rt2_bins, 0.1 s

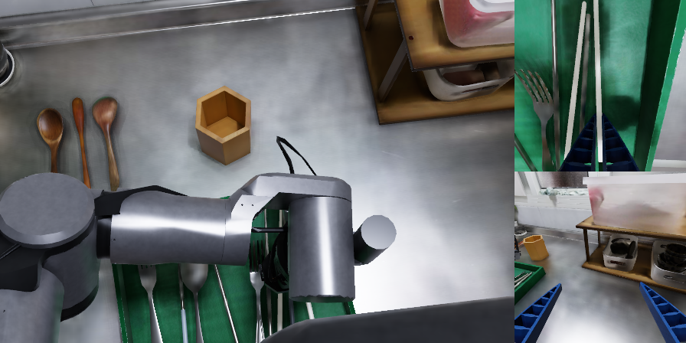R 246 -409 204, 90 37 -25, 38 -93 -1, 101. L 234 -53 20, 0 0 -100, 8 -100 0, 6. Camera 140 28 841, 31 -4 -95, -12 -99 0

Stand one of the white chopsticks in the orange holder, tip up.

0 128 128 128 128 128 128 0 128 128 132 128 128 128 255
